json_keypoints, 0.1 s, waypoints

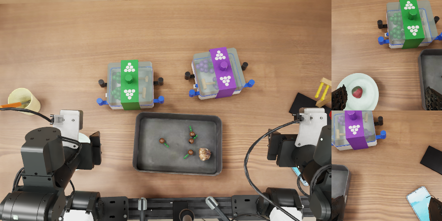R 171 -255 249, 67 -2 -74, -2 -100 1, 80. L 175 240 247, 67 -5 -74, -7 -100 0, 80. Camera 28 34 902, 30 0 -95, -2 -100 -1
{"right": {"points": [90.1, -252.9, 337.4, 172.0, -205.1, 248.5, 170.1, -305.0, 249.2]}, "left": {"points": [94.8, 245.9, 335.9, 172.0, 190.2, 247.4, 178.9, 289.8, 247.0]}}

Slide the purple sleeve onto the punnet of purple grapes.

{"right": {"points": [88.4, -251.1, 340.8, 171.7, -201.6, 254.0, 170.4, -302.0, 253.6]}, "left": {"points": [88.2, 253.7, 345.4, 172.2, 205.1, 258.9, 170.1, 305.2, 258.5]}}
